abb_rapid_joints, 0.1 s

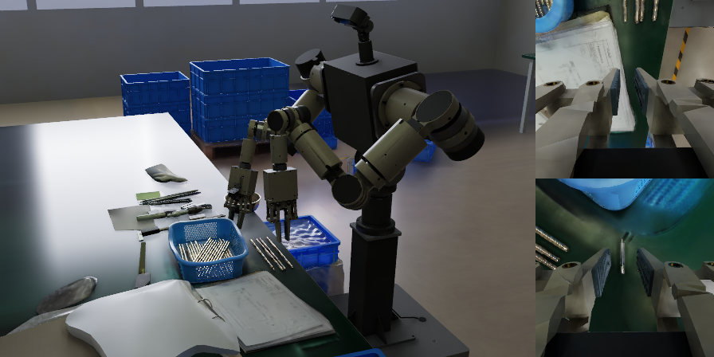R joints 162 -121 32 47 29 -86 -151, 450 -39 38, 26 17 -95, 56 -83 0, 28. L joints -147 -97 137 -94 -31 133 29, 420 305 143, 0 14 -99, -100 0 0, 15. Camera 967 1675 845, -32 -88 -34, -94 35 0
T_ROB_R: MoveAbsJ [161.8,-120.6,31.5,46.8,29.4,-85.7,-150.8], vmax, fine, tool0;
T_ROB_R: g_MoveTo 28.5;
T_ROB_L: MoveAbsJ [-146.7,-96.7,137.5,-94.3,-30.9,133.4,29.3], vmax, fine, tool0;
T_ROB_L: g_MoveTo 15.2;

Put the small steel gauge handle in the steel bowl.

T_ROB_R: g_MoveTo 26.4;
T_ROB_L: g_MoveTo 14.3;
